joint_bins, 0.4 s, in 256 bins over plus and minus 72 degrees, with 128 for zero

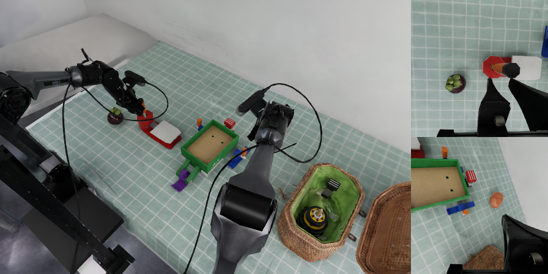R joints 15 107 -93 9 46 -63, 478 -146 192, 52 25 -82, 84 -34 43, 0. L joints -2 85 -54 1 45 -3, 323 292 115, 31 1 -95, 2 -100 0, 37. Camera -67 -331 826, 49 38 -79, 61 -79 -1

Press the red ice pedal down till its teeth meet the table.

147 153 94 117 141 97 0 128 128 128 128 128 128 97
